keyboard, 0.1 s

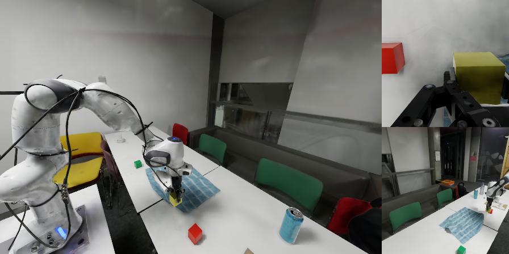R -69 578 529, 0 100 -3, -65 2 76, 50. Camera 708, 1 31 95, 100 -3 0

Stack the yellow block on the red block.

> d10 s11 x40
